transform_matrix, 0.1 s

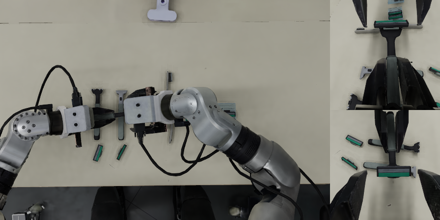R 295 39 105, 2 72 -69, 98 11 15, 60. L 294 91 81, 17 -86 -47, -98 -10 -16, 13. Camera 159 -31 852, 19 0 -98, -2 -100 0
right matrix: -0.183 0.983 0.020 0.295 0.680 0.111 0.725 0.039 0.710 0.146 -0.689 0.105; gripper: 0.060
left matrix: -0.092 -0.981 0.169 0.294 -0.491 -0.103 -0.865 0.091 0.866 -0.162 -0.473 0.081; gripper: 0.013

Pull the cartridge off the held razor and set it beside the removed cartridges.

right matrix: -0.183 0.983 0.027 0.296 0.681 0.107 0.724 0.042 0.709 0.151 -0.689 0.101
left matrix: -0.090 -0.982 0.168 0.294 -0.492 -0.103 -0.865 0.091 0.866 -0.161 -0.473 0.081; gripper: 0.000
